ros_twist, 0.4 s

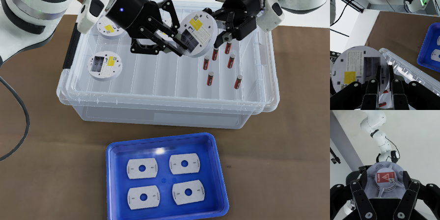R 474 -32 399, -77 63 3, -58 -72 39, 70. L 444 18 404, -19 -79 -58, -46 60 -66, 16. Camera 1 13 910, 50 4 -87, 7 -100 -1

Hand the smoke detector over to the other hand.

right_twist: {linear: {x: 0.001, y: -0.001, z: -0.001}, angular: {x: 0.00, y: 0.01, z: 0.00}}
right_gripper: {position: 0.030}
left_twist: {linear: {x: 0.000, y: 0.000, z: 0.000}, angular: {x: 0.00, y: 0.00, z: 0.00}}
left_gripper: {position: 0.000}
